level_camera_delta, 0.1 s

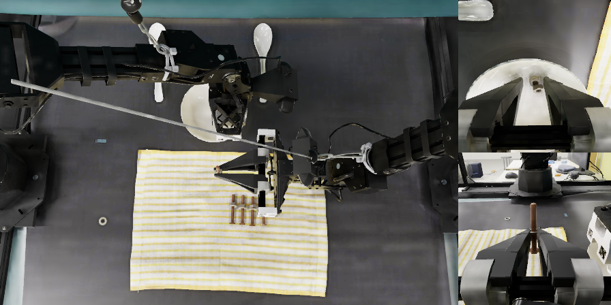R -16 700 163, -100 0 1, 1 1 100, 4. L -8 773 298, 0 100 -1, 1 -1 -100, 22. Camera 797, -1 96 27, 100 1 0

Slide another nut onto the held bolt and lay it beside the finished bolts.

R500500500500500500496 L499503500500500501501
